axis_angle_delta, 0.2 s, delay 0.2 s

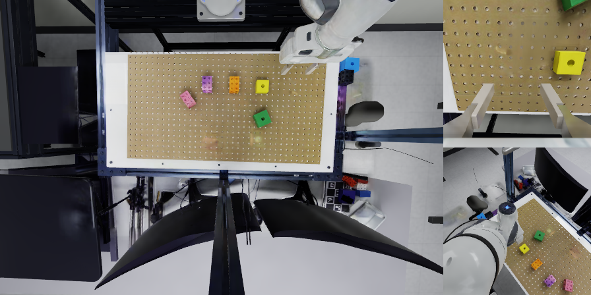R 356 299 100, 1 3 -100, 0 -100 -3, 79. Camera 624 13 694, 6 -1 -100, 0 100 -1

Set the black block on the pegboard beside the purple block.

position: -0.3 14.9 -1.4; rotation: -0.72 0.17 -0.68 2.5; gripper: 7.9
